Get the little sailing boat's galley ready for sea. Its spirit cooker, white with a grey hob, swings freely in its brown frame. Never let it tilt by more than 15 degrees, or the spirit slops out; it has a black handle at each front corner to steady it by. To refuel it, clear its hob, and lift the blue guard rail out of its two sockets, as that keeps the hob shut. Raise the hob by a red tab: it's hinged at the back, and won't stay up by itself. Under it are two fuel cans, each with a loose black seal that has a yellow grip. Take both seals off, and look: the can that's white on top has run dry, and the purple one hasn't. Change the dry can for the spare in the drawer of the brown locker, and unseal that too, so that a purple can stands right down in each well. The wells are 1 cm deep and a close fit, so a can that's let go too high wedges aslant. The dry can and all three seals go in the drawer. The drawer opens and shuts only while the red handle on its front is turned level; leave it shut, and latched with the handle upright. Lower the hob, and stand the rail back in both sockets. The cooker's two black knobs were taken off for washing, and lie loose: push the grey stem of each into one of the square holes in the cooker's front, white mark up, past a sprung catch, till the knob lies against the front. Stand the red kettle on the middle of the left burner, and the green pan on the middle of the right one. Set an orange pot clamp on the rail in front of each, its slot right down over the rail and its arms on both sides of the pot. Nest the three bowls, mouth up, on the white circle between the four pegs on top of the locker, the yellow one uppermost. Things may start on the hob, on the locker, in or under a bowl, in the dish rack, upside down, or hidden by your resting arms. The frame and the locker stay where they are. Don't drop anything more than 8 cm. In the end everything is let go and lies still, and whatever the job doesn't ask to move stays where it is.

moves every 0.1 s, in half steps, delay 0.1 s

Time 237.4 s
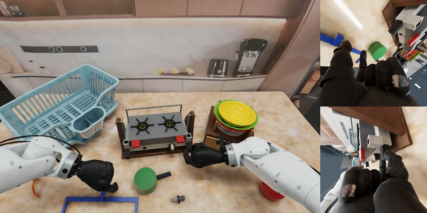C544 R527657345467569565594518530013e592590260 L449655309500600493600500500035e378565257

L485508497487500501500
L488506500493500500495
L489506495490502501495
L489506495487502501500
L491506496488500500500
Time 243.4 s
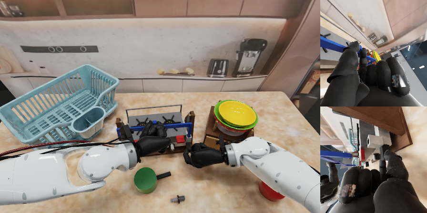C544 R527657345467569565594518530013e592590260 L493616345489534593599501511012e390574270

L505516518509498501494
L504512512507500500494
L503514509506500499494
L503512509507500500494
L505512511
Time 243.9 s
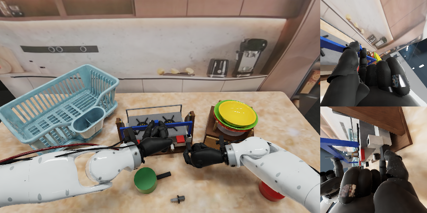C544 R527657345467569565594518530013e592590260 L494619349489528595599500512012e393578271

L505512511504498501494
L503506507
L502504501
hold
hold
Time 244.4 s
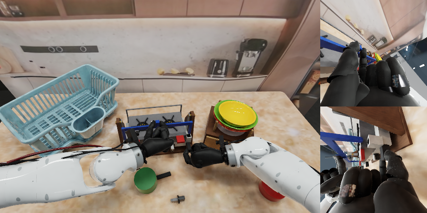C544 R527657345467569565594518530013e592590260 L495620350488526596599500513012e395579272

hold
L499510497
L499520494
L498524496
L498520499
L499518502
L500518500
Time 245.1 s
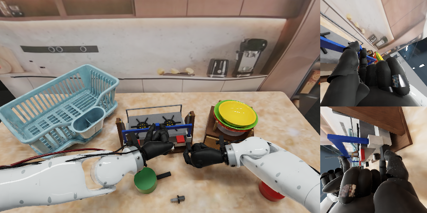C544 R527657345467569565594518530013e592590260 L494625350488525596599500512012e396581272

L498516499
L498516499
L500516500
L500514500e505496511
L500512500e505492511
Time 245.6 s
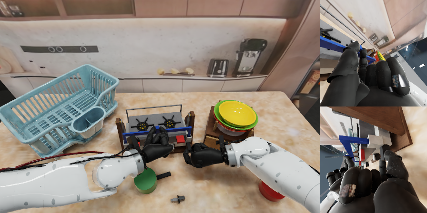C544 R527657345467569565594518530013e592590260 L494629349488526596599500513012e397582272

L500506500
hold
hold
hold
R500500500502500501521 L499500502502500501524
R500500500502500501521 L499500502502500501524
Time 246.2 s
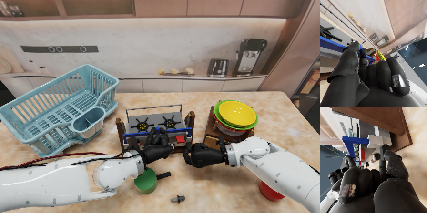C544 R527657345466568565594518530014e592590260 L494629349488525596599500512013e398581273

R500500500500500500512 L500500500500500500512
R504502501
R504502501
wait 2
R509464487 L502478479
R516426472 L503458459498500499500
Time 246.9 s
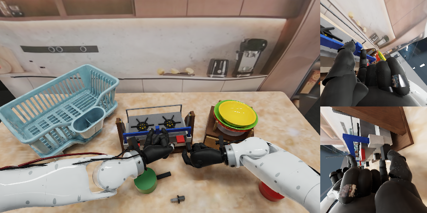C544 R527654344466569565594518530024e593589259 L495628348488525596599500513026e396581272

R510444481 L491482444489502495516
R498482492 L482514440481502492516
R496502495 L481524456485502497508
R499504497 L484528456485502497519
R499502497 L478536450480502494518
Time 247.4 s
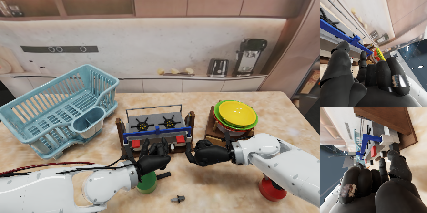C544 R529647342466568565594518530024e599585255 L491628336490536593599498512050e390578267

L479540448480502494508
L478538450482502495518
L476538449480502494517
L477538451482500495508
L486522470489500498500
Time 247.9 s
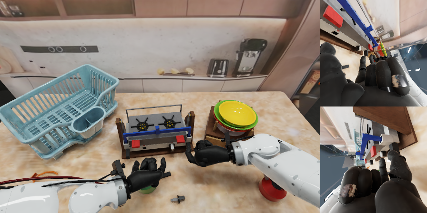C544 R529647341466568565594518530024e599585255 L486638324494552585599494511073e386577261

L490518475491502499518
L488518475489500498517
L488520475489500498508
L490516479492502497500
L491514485494500498500
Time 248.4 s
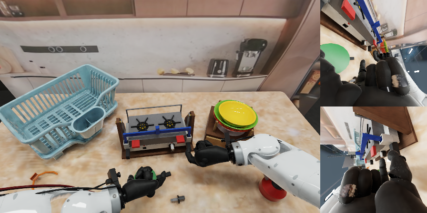C544 R529647341466568565594518530024e599585255 L484641318496558581599493510090e384576259

L491514485
L493512486496500499500
L493512486494500498500
L492510487494500498500
L493508488
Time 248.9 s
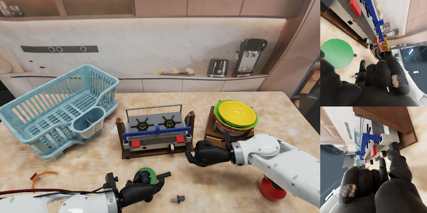C544 R529647341466568565594518530024e599585255 L482644315496561579599492511090e383576257

L496506492
L498504496
L497502498
hold
hold
